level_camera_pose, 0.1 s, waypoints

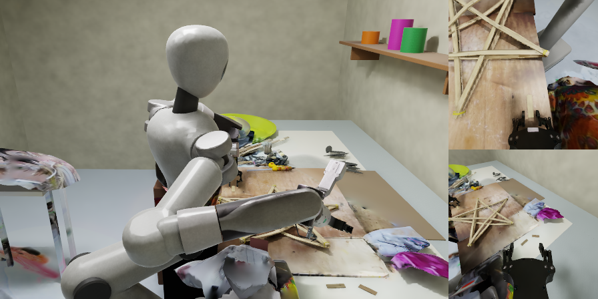R 303 542 860, 50 58 64, 79 1 -62, 69. L 47 801 1647, 0 91 -41, -100 1 2, 31. Camera 818, 0 35 94, 100 0 0
R576635465550558564579501438069 L512700662500591459400501502031

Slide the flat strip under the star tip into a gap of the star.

L512701662499591459400500502032
